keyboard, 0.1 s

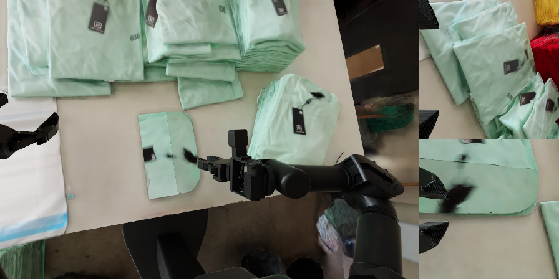R 226 678 37, -23 94 25, 97 19 16, 32. L -253 608 167, 28 56 78, 95 -2 -33, 105. Camera 758, 34 93 16, 94 -34 0

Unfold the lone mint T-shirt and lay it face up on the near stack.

R> f6
